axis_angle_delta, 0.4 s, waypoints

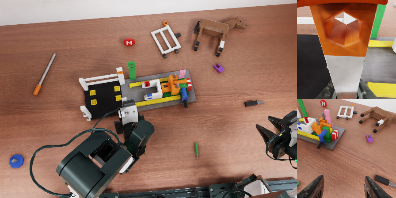R 189 -302 218, 79 41 -45, 46 -89 1, 43. L 323 110 53, 91 15 -38, 15 -99 -2, 17. Camera 49 61 910, 33 -4 -94, -8 -100 1

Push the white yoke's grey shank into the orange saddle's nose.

right position: 0.0 0.0 0.0; rotation: 0.62 -0.34 0.71 0.1; gripper: 4.2
left position: -0.2 -3.3 0.4; rotation: -0.30 -0.01 -0.95 8.0; gripper: 0.0
